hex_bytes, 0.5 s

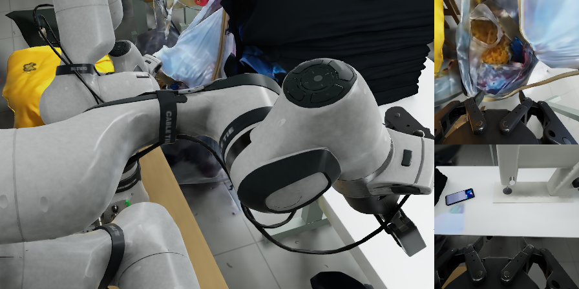R 264 560 445, 48 86 18, 34 1 -94, 89. L -208 981 1285, 19 90 39, 97 -24 9, 89. Camera 1465, 0 67 75, 100 0 0

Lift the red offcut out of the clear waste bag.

800800800800800800000A179BD8C19698E79E3A14
